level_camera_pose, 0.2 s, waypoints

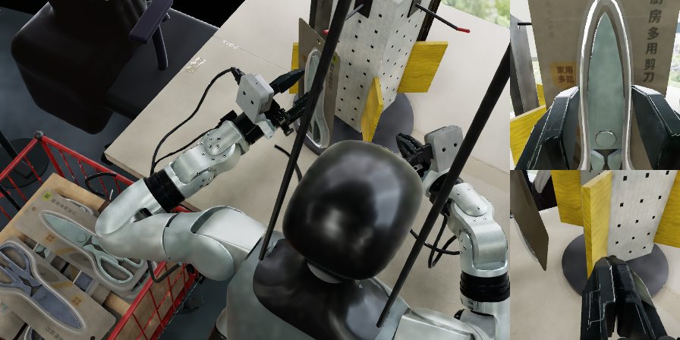R 239 700 481, -42 18 89, 90 1 43, 0. L 82 613 529, 79 -29 53, 56 1 -83, 37. Camera 870, 0 86 52, 100 0 0
R560675370458518589590501543000 L521653382579471553556501417037

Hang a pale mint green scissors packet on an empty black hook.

L521653384579471554556501417001
